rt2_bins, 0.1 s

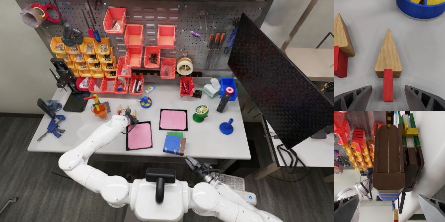R 256 -145 54, 68 73 0, -1 0 -100, 65. L 554 271 29, 61 -8 -79, -14 -99 -1, 35. Camera -113 -34 1198, 54 3 -84, 7 -100 1

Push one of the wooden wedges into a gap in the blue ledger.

0 128 128 128 128 128 128 40 128 128 127 127 128 128 255
